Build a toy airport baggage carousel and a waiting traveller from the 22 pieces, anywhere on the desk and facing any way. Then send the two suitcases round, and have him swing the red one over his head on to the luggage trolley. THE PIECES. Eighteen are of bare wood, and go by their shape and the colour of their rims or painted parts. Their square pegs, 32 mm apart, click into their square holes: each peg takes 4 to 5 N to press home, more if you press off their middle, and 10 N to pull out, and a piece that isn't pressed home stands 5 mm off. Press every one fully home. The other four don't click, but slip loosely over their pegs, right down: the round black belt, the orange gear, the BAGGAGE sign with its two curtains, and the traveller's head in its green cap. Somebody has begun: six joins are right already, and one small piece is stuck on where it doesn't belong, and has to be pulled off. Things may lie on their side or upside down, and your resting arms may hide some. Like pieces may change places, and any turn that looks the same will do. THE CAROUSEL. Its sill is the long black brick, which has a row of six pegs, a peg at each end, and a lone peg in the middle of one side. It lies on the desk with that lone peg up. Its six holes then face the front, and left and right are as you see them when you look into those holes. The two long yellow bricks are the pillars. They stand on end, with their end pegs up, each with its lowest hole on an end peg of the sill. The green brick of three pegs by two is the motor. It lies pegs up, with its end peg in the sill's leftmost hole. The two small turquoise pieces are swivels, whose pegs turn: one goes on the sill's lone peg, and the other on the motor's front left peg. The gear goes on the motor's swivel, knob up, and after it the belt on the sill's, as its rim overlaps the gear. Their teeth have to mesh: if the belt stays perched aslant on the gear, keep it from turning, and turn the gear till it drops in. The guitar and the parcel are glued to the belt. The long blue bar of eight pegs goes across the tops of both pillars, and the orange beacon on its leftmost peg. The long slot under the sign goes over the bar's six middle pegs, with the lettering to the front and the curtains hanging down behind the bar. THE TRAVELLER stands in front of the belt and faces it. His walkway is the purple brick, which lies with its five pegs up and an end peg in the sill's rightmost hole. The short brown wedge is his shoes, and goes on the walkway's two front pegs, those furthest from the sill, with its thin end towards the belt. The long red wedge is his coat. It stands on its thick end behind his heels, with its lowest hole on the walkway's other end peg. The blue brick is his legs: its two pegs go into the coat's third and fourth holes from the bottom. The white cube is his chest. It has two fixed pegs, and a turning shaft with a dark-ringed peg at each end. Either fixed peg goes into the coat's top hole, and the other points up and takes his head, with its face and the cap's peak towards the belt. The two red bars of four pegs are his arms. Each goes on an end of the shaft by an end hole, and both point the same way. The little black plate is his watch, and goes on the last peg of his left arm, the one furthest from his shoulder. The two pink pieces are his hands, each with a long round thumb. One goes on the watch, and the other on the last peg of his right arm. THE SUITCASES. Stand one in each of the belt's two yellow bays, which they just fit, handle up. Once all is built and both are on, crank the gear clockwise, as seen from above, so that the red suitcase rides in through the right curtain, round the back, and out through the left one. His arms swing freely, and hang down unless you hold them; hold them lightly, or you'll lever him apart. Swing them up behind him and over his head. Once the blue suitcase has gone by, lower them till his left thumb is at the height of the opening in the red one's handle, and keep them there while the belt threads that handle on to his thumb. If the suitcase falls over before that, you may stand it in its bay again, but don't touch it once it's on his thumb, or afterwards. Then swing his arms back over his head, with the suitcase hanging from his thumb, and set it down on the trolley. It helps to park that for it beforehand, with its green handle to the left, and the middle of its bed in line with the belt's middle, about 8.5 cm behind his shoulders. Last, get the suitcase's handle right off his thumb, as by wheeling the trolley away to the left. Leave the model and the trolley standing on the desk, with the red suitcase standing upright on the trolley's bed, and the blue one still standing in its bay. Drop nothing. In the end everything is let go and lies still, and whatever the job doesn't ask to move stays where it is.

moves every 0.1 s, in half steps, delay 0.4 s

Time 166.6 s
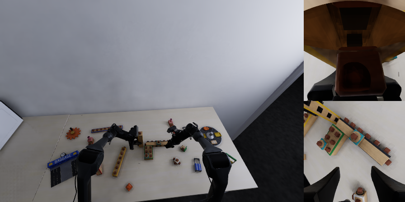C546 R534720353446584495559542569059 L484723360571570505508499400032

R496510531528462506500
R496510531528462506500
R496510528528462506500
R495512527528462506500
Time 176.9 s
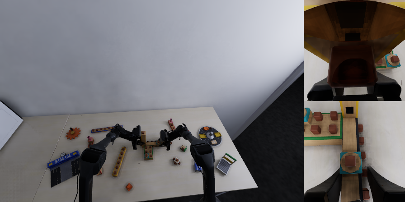C546 R520739364440580497495500600043 L490723360572569505509498400031

R465486486496498507490 L537480484496506490490
R465486486497498508490 L537482484496506490490
R492494497500500503490 L511496495497502497490
R515504508503502497490 L486510505500500506490
R518506510 L483510505
R515504508 L486508505
R513504507 L490508504
R513504507 L490508504500500503518
R513504507 L490508504500500503518
R513504507 L491508503500500503512
R513504507 L490508504
R513504507 L490508504
R513502507 L490506504
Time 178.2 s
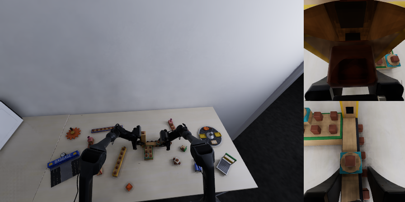C546 R520739364440580497495500600043 L490723360572569505508498400047

R511502506 L480496502
R510502507 L470484501
R510504507 L452472496496498504500
R510504507 L442460488493496507500
R510502507 L447474473481490512500
R508502506 L456492462473484518500
R510502507 L463510455468480522500
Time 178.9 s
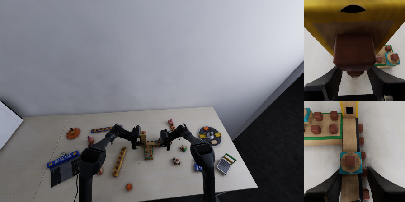C546 R520739364439579497495500600043 L487722361572570505509498400048

R510504507 L463516455465476524500
R510502507 L463518455467474526500
R508502506 L466518455468472525500
R510502507 L466518455470472526500
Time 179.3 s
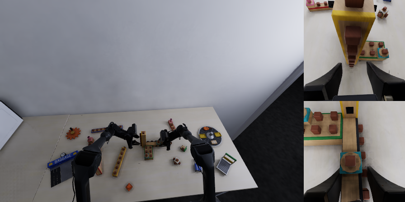C546 R520739364439579497495500600043 L480718357566575503518488402048

R510504507 L464518457472470526500
R510504507 L463516461477468528500
R508502506 L462514462478468529500
R510502507 L460514466481466529500
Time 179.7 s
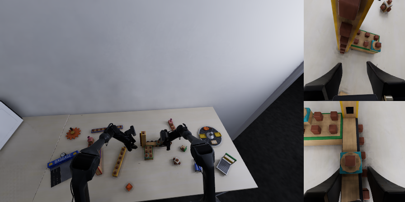C546 R520739364439579497495500600043 L475720350556583498535474410048

R510504507 L459514468484466529500
R510502507 L457514469485464531500
R508502506 L457512472486464529500
R508502506 L456510473489464529500
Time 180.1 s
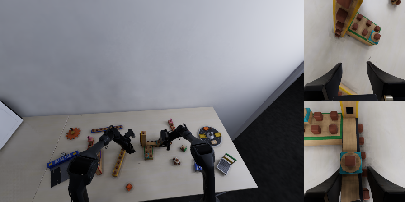C546 R520739364439579497495500600043 L470722343545589495554468422048

R510504507 L454510475492462529500
R510504507 L453508476495462530500
R510502507 L453506479496462528500
R510502507 L452506482499460528500
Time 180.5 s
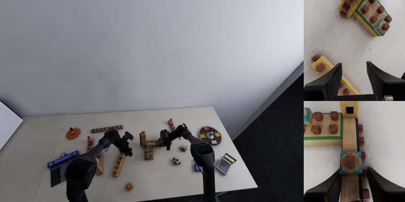C546 R520739364439579497495500600043 L464724337532595493573471438048

R508504506 L452506482501460530500
R508502506 L455504485503462527500
R510502507 L456504489504466524500
R510504507 L468502495505478517500
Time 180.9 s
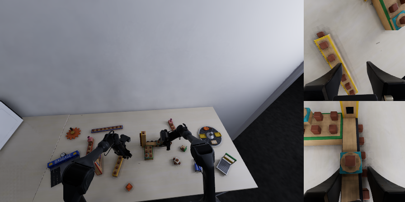C546 R520739364439579497495500600043 L458724332519598495588481457048

R510504507 L473506498505484514500
R510502507 L477510499507488513500
R508502506 L480510502507490510500
R508502506 L487512504505494506500
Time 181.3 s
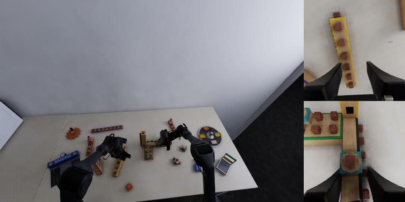C546 R520739364439579497495500600043 L452725329507600497597492476048

R510504507 L491514505504498504500
R510504507 L493516507504500504500
R510502507 L491518505
R510502507 L491518505
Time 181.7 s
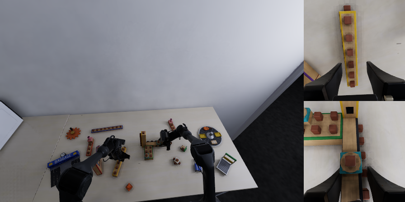C546 R520739364439579497495500600043 L450727328503600498598497482048

R508502506 L493514504
R510502507 L493510504
R510504507 L491508503
R510504507 L491506503
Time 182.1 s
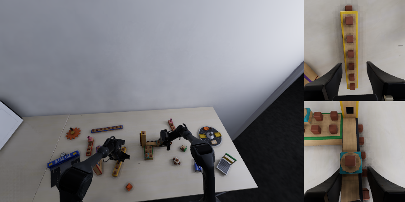C546 R520739364439579497495500600043 L450728328503600499598497483048

R510502507 L493506504
R508502506 L493506504
R508502506 L493506504
R510504507 L493506504
R508504506 L493506504
R508502506 L493506504
R510502507 L494504503
R510504507 L496504501
R510504507
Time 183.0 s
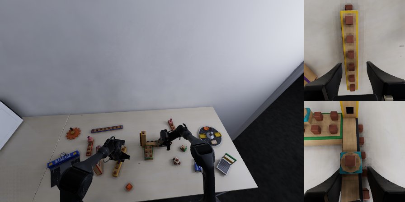C546 R520739364439579497495500600043 L450729328503600499598497483048

R508502506
R510502507
R510502507
R510504507
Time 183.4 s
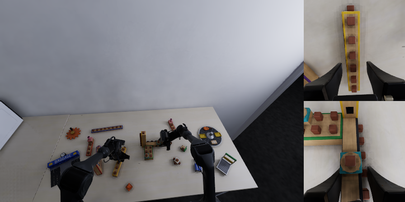C546 R520739364439579497495500600043 L449729329501600500598499482048

R508502506
R508502506
R510502507
R508504506
R508504506
R510502507
R510502507
R508504506
R503502503 L500520500
R496500498500500500490 L499542501
L499552501
L501550501
L501534501
L503524503
L503512503
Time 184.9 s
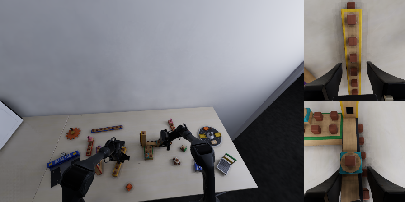C546 R520739364439579497495500600043 L449735328501600499598499482048

L501506501
hold
hold
hold
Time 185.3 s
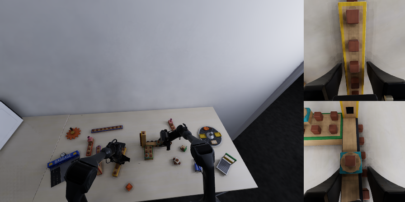C546 R520739364439579497495500600043 L449740329501600500598499482048

hold
L503500500500502500471
L501500499500500500471
L503498500500500500484
L503498500500500500488
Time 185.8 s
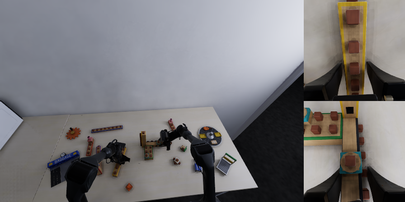C546 R520739364439579497495500600043 L449740329501600500598499482048

L500498500500500500488
L501498501500500500488
L500486500
L500472500
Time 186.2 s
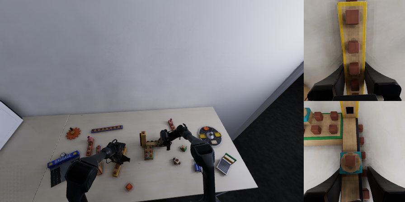C546 R520739364439579497495500600043 L449740329501600500598499482031

L507452499500508500490
L514434500501516499490
L524434499503528500490
L533440497503538500490
L537448493503544500490
L537450490504548499490
L537454490504548499490
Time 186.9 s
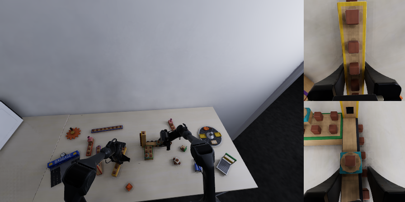C546 R520739364439579497495500600043 L450734328501600499597499476031

L537456490503548497490
L536462488501548499490
L536468488501548499490
L536476488504548499490
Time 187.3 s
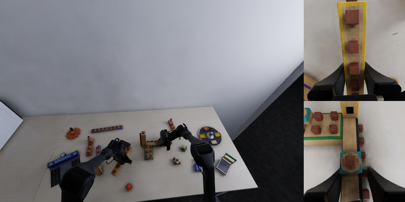C546 R520739364439579497495500600043 L456728325501600499588499452031

L537480487506548497490
L537488487504548499490
L536494485503546497490
L533504485503546497490
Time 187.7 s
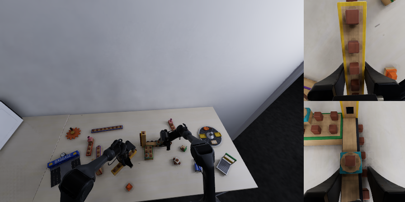C546 R520739364439579497495500600043 L461725323500600498572499430031

L532512484503548497490
L533522483501548499490
L533528480501548499490
L532530478501544499490
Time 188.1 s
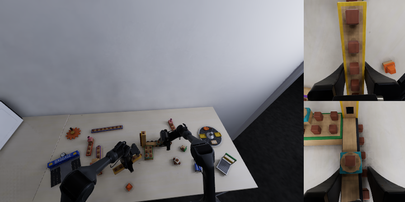C546 R520739364439579497495500600043 L466725320501600499551499414031

L530530480501540499490
L523530487501528499490
L514528492501518499490
L510524496500510497490
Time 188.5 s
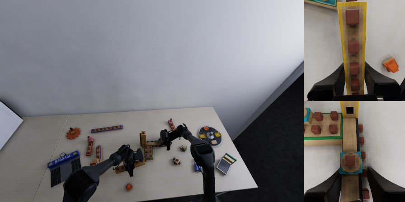C546 R520739364439579497495500600043 L470730317500600499526499403031

L509518497500508497490
L509512497
L509510497
L507512499
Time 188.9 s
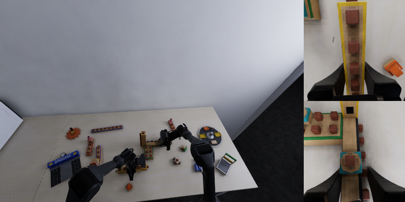C546 R520739364439579497495500600043 L472735315500600499513499401031

L504514499
L504514499
L506508497
L506502500
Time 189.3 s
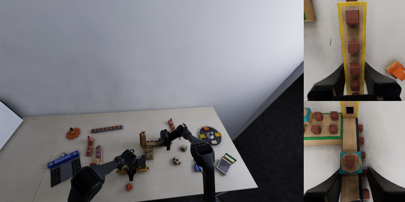C546 R520739364439579497495500600043 L473737315500600499510499400031

L506498500
L506498500
L507498499
L504498499
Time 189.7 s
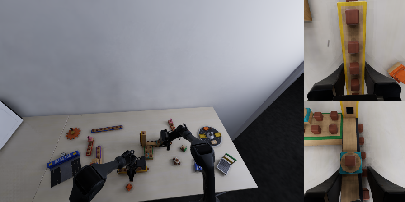C546 R520739364439579497495500600043 L473739315500600499510499400031

L506496497
L504496499
L504496499500498497517
L506496500500498497517
L506496500500498497512
L504496499
L504496499
L504496499
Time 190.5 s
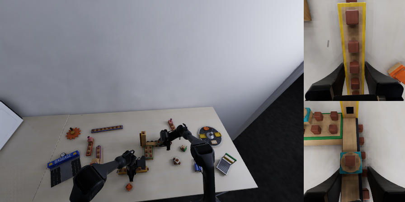C546 R520739364439579497495500600043 L473740315500600499510499400046

L504496499
R500494500 L503484500
R500488500 L501470501500498500500
R494482503500502500490 L500448503
R486478505500506500490 L498430504
R477478508500508500490 L488418514506490497500
R470480512501508501490 L475414523510482493500
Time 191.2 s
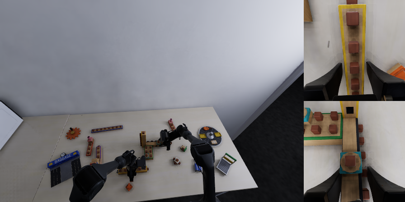C546 R520739364439579497495500600043 L473739315501600500510500401047

R470480515503508503490 L470424526510480493500
R463480519504510502490 L462426527513478493500
R455480523503512503490 L457424527516476493500
R451480524504514504490 L457428527516476493500
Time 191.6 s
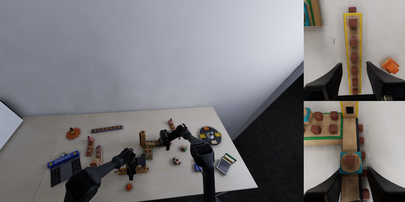C546 R519739364440580497497502600043 L473727315503600502513501401047

R445480527504516504490 L450426525517474492500
R441480531504518504490 L446426521517474492500
R443480529503516506490 L449432518516476493500
R443480529503516506490 L444434511516476493500
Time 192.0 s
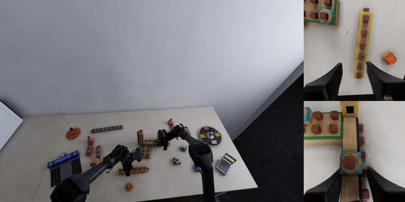C546 R515739365441581500501501600043 L467716319508599510525507404047

R444480528503516506490 L442432508516474493500
R450480525504516504490 L446438507514476495500
R451480524504514504490 L443440498514474495500
R453480525504514504490 L439436497517472495500
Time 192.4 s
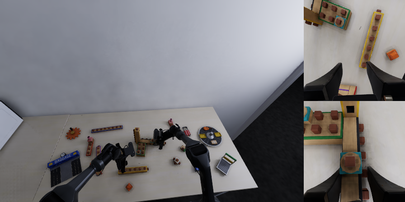C546 R508739367441581504508501600043 L460705322511597519538514409047

R458480523504512504490 L445444497516474496500
R463484522504510504490 L442444491516474496500
R465488519504510504490 L440444485517472495500
R470490518504508504490 L448452486516476496500
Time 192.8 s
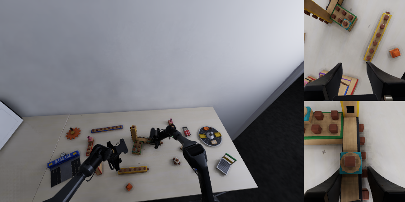C546 R501739370441580508515501599043 L452695323513595530551520416047

R473494518504508504490 L451458483514476498500
R474496516504506504490 L455464482511478498500
R474498516503506503490 L458468482510480499500
R477498513503506503490 L468476486507486499500
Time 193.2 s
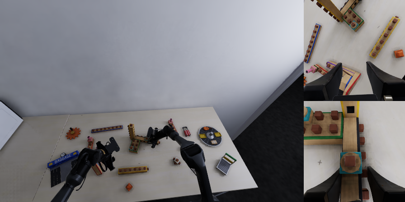C546 R497739371441580511519501598043 L444686321511590541562526426047

R481498512503506503490 L473482489506488500500
R487498510 L476484489504488499500
R488498508 L476484489504488499500
R488498508 L478486488504488499500
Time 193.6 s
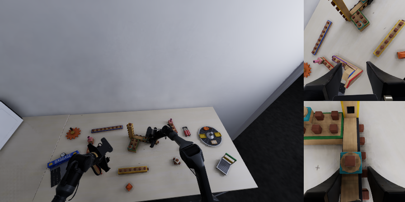C546 R495739372441580512521501598043 L438681319509587548569529434047

R488498508 L480488491503490500500
R488498508 L482488490503492500500
R488498508 L482488490503490500500
R488498508 L482488490506490500500
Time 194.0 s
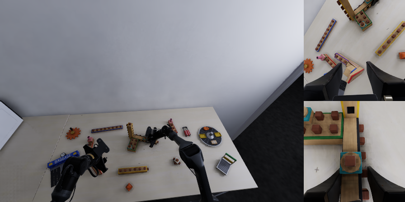C546 R495739372441580513521501598043 L436678318508586551572530438047

R488498508 L486490494503492500500
R488498508 L487494495
R488498508 L490496498
R488498508 L490496498
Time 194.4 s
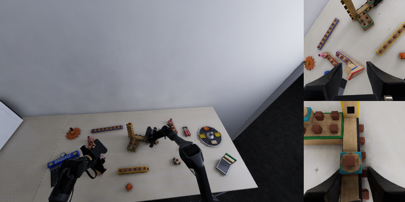C546 R495739372441580513522501598043 L434677316507585552575531441047

R488498508 L492496500
R488498508 L493496498
R488498508 L493496498
R488498508 L493496498
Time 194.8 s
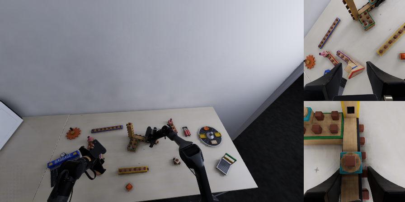C546 R495739372441580513522501598043 L433677316506585553575531442047

R488498508 L493496498
R488498508 L493496498
R488498508 L493496498
R488498508 L494496500
R488498508 L494496500
R488498508 L496496501
R488498508 L497496500
R488498508 L499496501
